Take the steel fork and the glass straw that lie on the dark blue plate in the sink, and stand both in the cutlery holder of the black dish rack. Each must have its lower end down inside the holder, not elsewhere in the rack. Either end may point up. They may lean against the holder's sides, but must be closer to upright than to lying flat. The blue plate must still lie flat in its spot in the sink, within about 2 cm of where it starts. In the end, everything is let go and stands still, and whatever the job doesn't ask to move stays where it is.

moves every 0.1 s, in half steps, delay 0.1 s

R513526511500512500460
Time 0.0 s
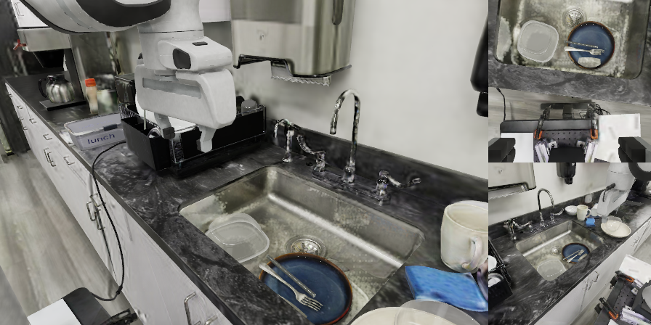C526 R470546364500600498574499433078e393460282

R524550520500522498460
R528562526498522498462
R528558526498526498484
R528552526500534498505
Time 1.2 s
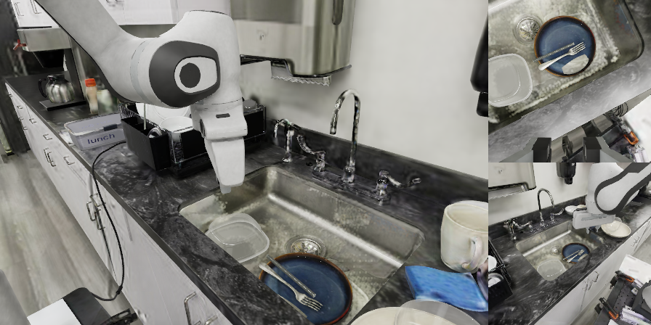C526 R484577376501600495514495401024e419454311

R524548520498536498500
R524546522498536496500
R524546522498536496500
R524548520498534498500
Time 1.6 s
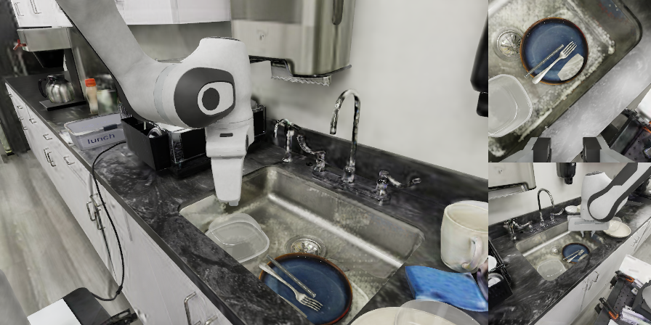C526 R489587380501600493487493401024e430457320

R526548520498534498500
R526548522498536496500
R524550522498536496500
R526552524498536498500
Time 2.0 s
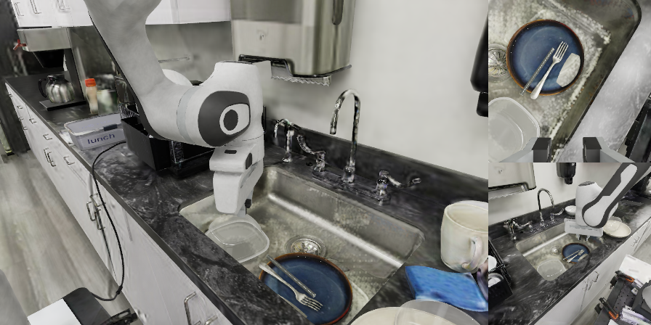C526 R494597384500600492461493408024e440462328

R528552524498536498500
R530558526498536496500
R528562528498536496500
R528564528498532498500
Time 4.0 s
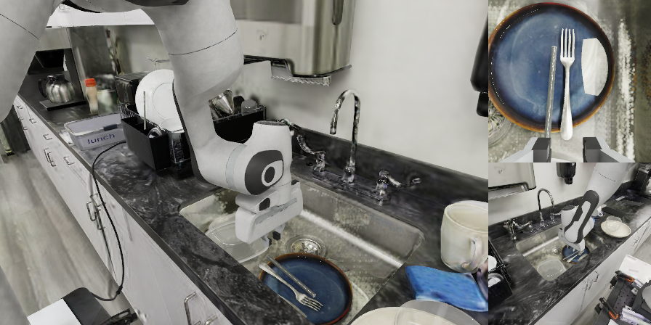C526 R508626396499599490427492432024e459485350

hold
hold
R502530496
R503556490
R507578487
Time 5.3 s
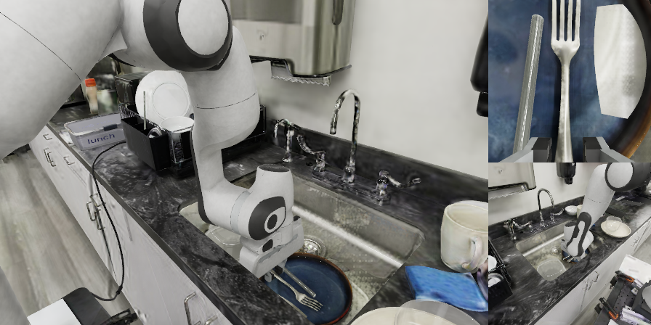C526 R509651392499599490428492431024e467503357

R502506498
R502502500500500500495
R502502500500498500495
R502502500500500500494
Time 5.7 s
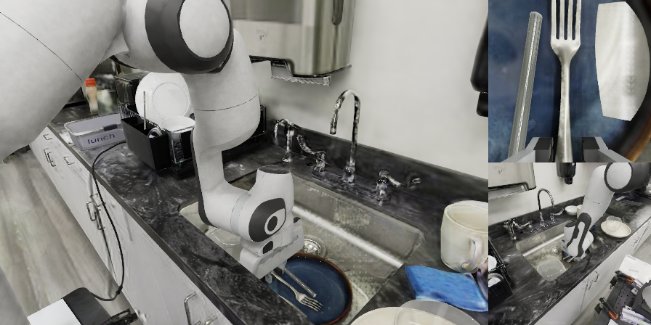C526 R509651392499599490428492431015e467503357

R500502500500500500495
R500500500500500500494
R500500500500500500495
R500500500500500500495
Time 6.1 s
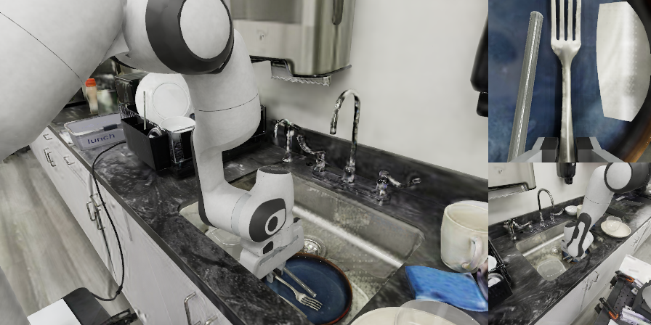C526 R509651392499599490428492431013e467504357

R500500500500500500495
R500490500500500500507
R500480500
R500452500
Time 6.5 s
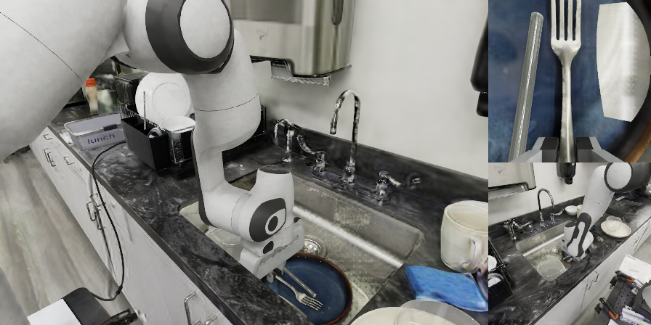C526 R509650392499600490428493431013e467501356

R498430498
R498410498
R498404496
R498442496
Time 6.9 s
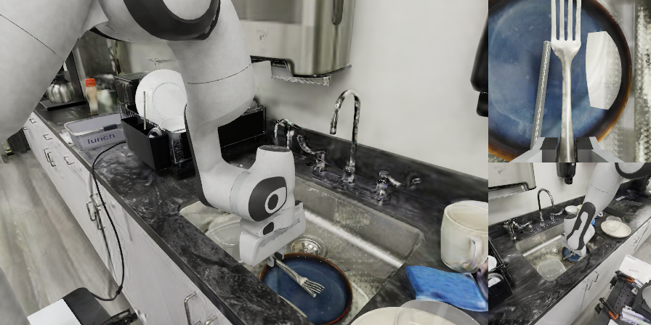C526 R510632392499599490428493431013e463491353

R496482496e486486499
R496512498
R500506502
R502496502
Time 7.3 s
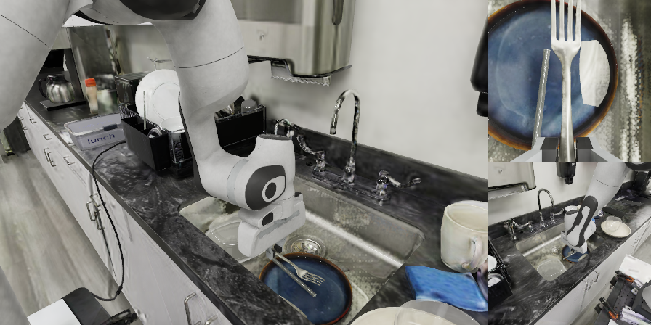C526 R509632392499600490428493431013e461488352

R502496498
hold
hold
hold
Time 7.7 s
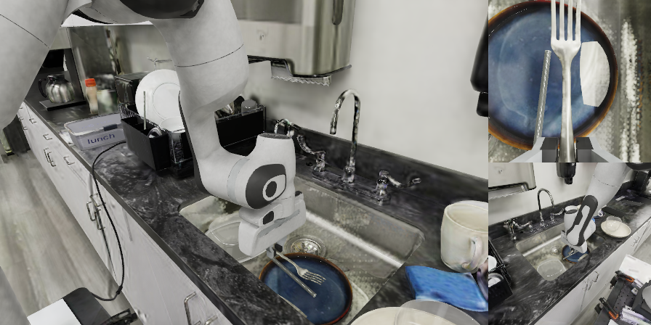C526 R509631392499599490428492431013e461488352

hold
hold
hold
R483460511506500506500
R466418525513502511500
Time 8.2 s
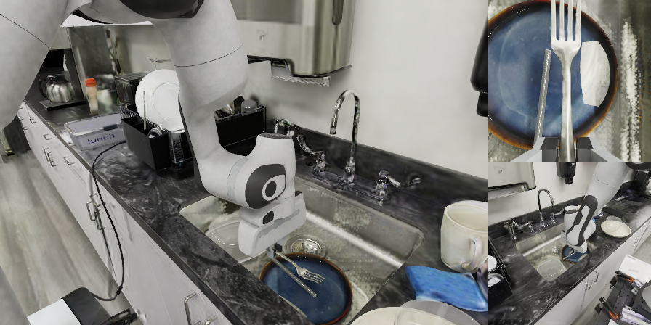C526 R508630392498600491428493431013e459485349

R441400539517502515500
R431416542517502515500
R422440548517502515500
R426436550517502515500
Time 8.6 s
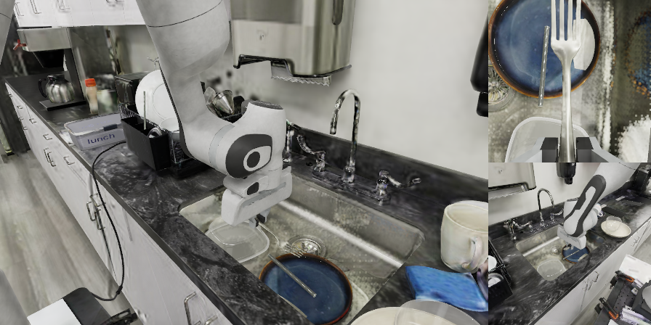C526 R495612402489599504427494432013e453474341

R430424550517502515500
R428426548517502515500
R426430548517502515500
R426430548517502513500
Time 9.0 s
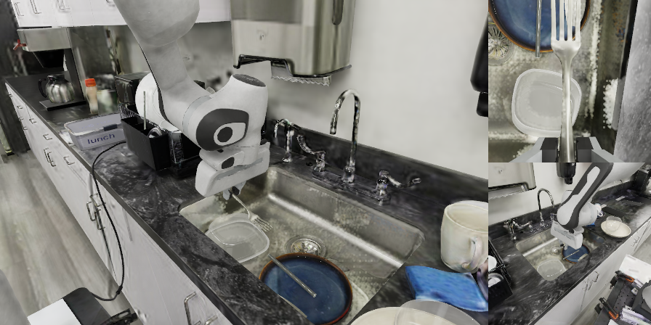C526 R480597412479596516427495432013e446467335

R428428548517502513500
R428428548515502515500
R428430548515502515500
R430428550517502515500
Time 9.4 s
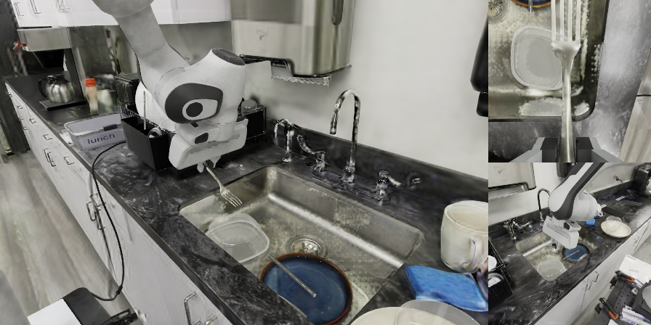C526 R463581424470591529426496433013e435461330

R428428548517504513500
R428428548517502513500
R428428550517502513500
R428428552517502515500
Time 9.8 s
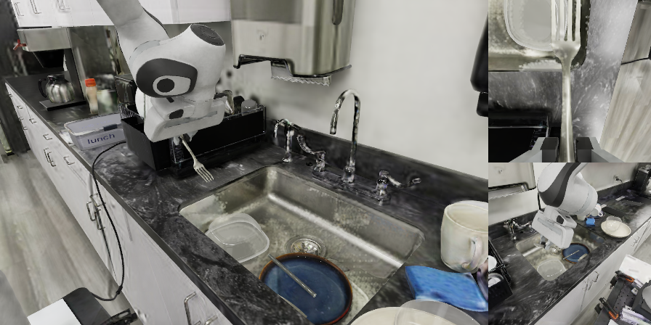C526 R448566435462583540425498434013e426458327

R430430550517502515500
R430428548517502513500
R428428550517502513500
R426428550515502513500
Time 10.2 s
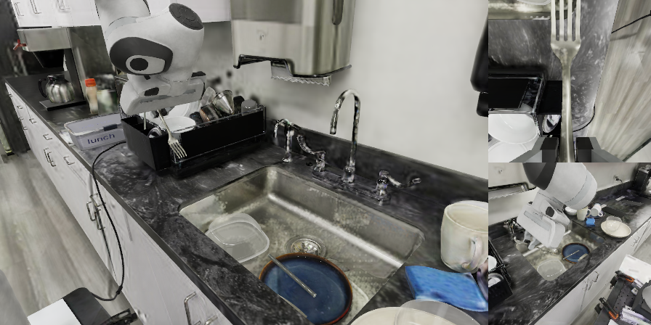C526 R434553444456575550424499435013e420457325

R428428550515502515500
R430428550517502513500
R430428550517502513500
R428430550517504513500
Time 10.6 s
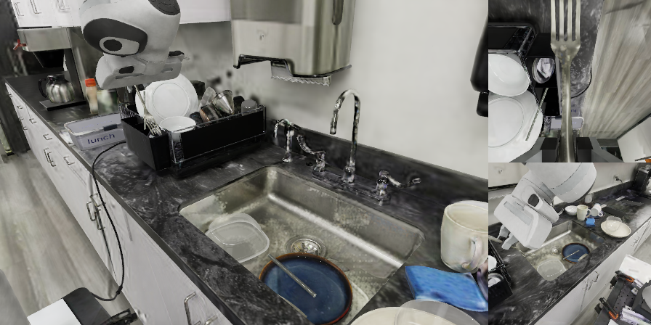C526 R419538454450564558423499436013e416456323

R460460529509502509500
R491488509
R510506497
hold
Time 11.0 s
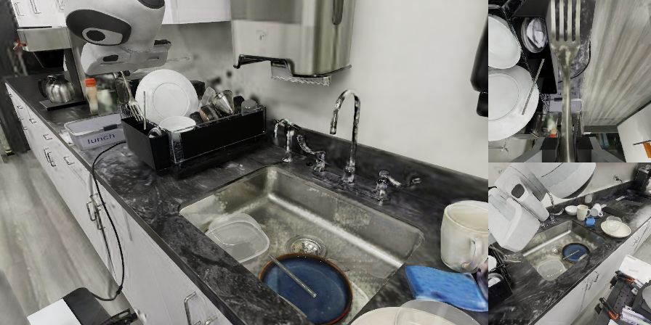C526 R415533458449560562422498437013e415456323

R496498502
hold
hold
hold
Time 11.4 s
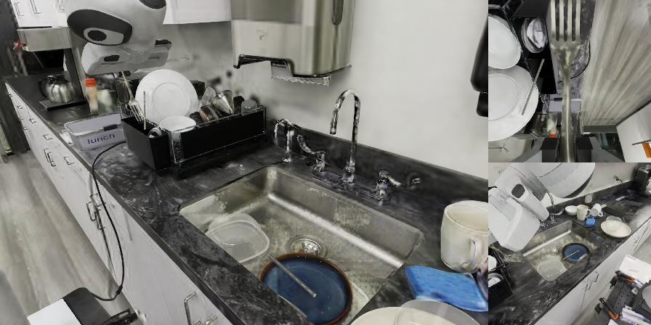C526 R414533458448560561423498437013e416456325

R490502531506500504500
R480504558511502509500
R477506568513502511500
R481506564513502509500
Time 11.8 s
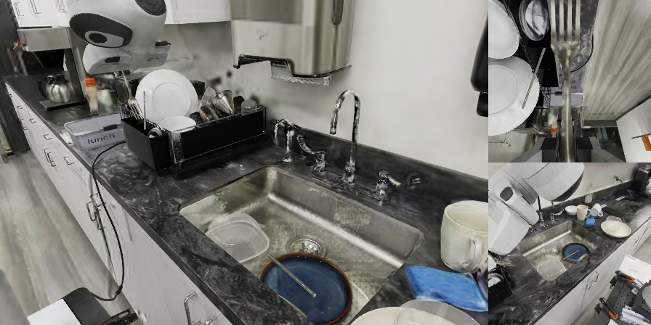C526 R411534468446553565422498437013e422459332

R479500564515502509500
R477502564515502509500
R479508564513500511500
R479502566513500511500
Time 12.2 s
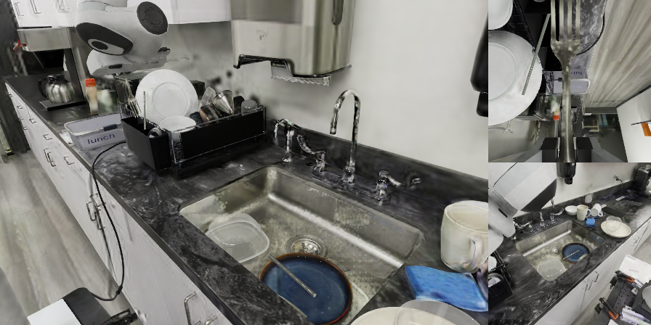C526 R407535481442543570422498437013e430466343

R479500564513502511500
R477508564511502507500
R477510564508502505500
R480508558506502504500
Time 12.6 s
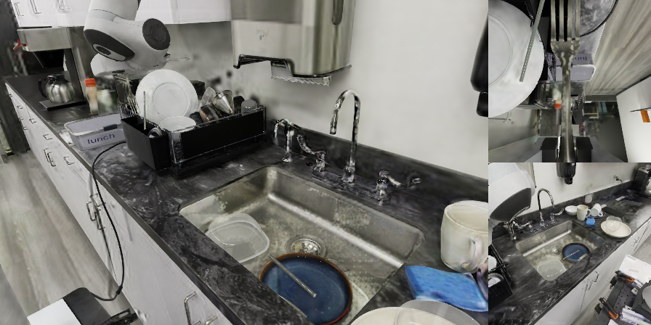C526 R403536492441535573422498438013e434473352

R484526545
R487540537
R492556525
R495564514
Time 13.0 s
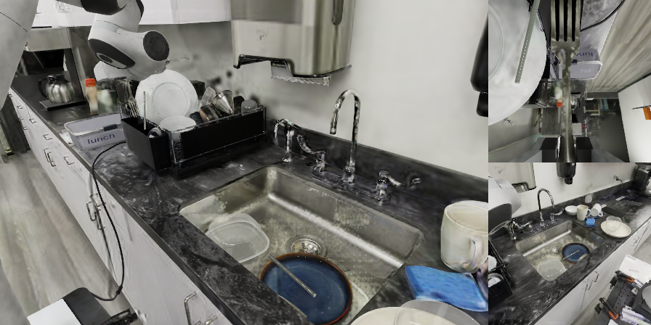C526 R400546500441534573422498438013e437481361

R496562500
R494560498
R494560496
R498562494498500498500
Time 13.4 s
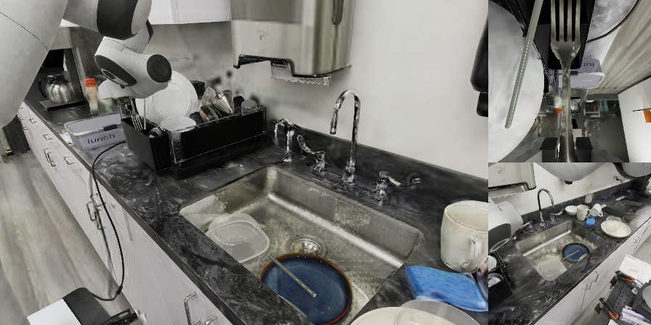C526 R399559499441535573422498438013e439487366

R504556494496500496500
R506546494496500494500
R502536494496500494500
R500520496
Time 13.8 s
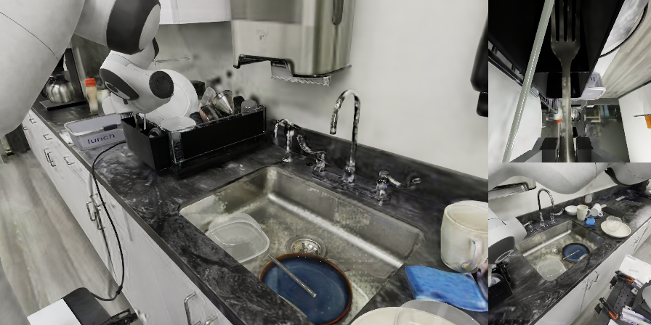C526 R400568498442538572421498438013e440491368

R500518498
R502518498498498498500
R502522498e492504505
R500516498
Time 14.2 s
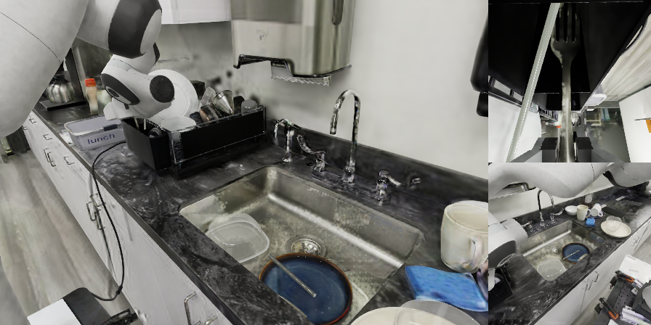C526 R401572498442540571422498438013e440492369

R500512498500500498500
R502512496
R502516496498500498500
R498514498
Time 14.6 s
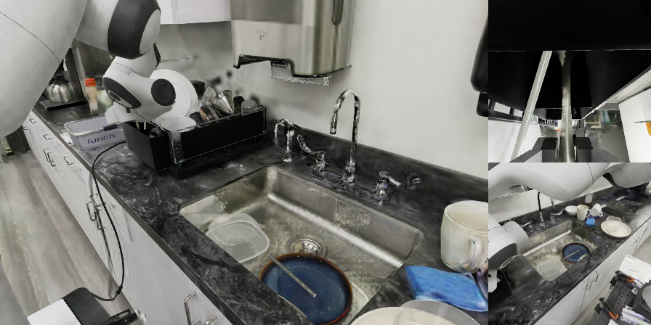C526 R401574497443541571422499438013e439493369

R498506500
hold
hold
hold
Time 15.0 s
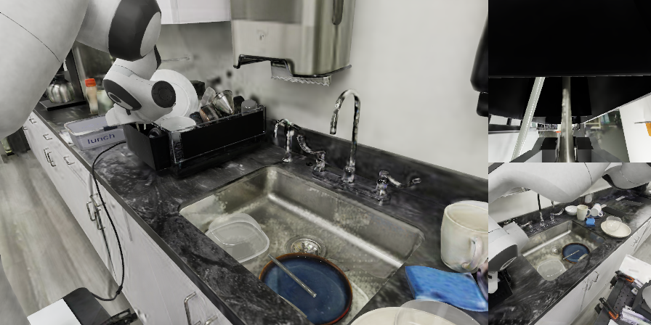C526 R401575497443541571422499438013e439493370

hold
R500500498500500500514
R500500498500500500513
R500500498500500500510
hold
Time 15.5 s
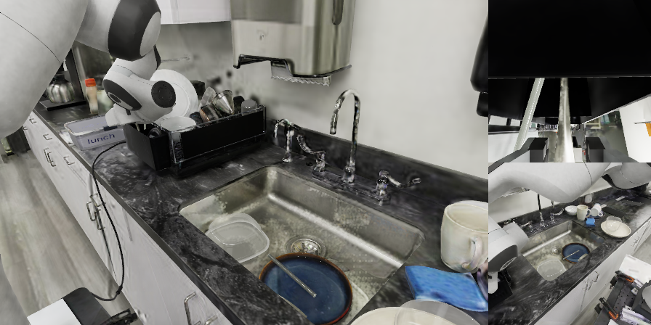C526 R401575497443542571422499438027e439493370

hold
hold
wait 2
R520466474
R542434449
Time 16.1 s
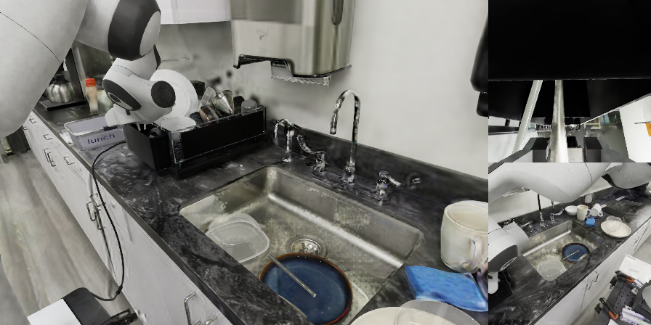C526 R402574496443542571422499438025e439489366

R558416425494500494500
R554432422485500489500
R537466431481498487500
R533482439485498489500
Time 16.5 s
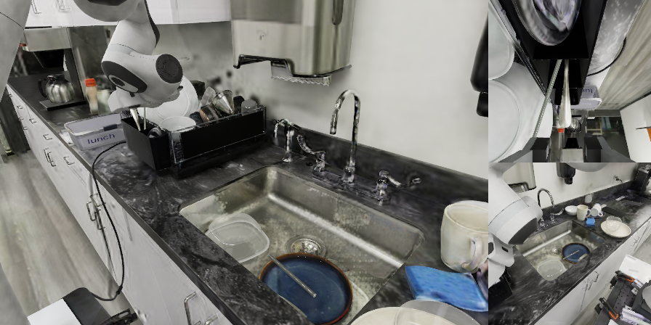C526 R414559480447551567421499438025e437474352

R536496445487498491500
R540502443487498491500
R535504441485498489500
R531506441487498489500
